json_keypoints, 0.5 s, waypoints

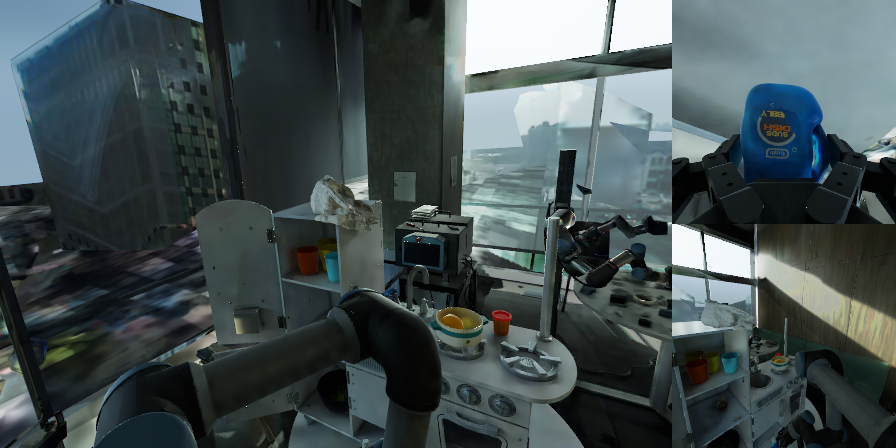R 549 82 -342, 37 51 -78, -78 63 3, 73. Camera -84 -367 585, 77 60 -24, 60 -80 -7
{"arm": {"points": [503.6, 21.4, -249.1, 584.6, 53.3, -343.8, 512.4, 111.2, -340.7]}}

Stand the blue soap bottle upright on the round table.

{"arm": {"points": [482.5, -6.3, -290.8, 552.6, 48.5, -375.5, 509.1, 78.7, -375.4]}}
